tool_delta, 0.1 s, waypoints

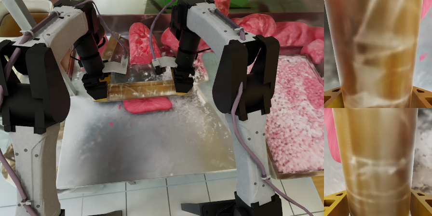R 81 507 350, -11 93 -34, -7 33 94, 58. L -160 514 322, 18 92 -34, 9 -35 -93, 58. Camera 561, 5 89 46, 100 -5 0

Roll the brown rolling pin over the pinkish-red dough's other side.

R503514521493503497459 L497485511510502500460
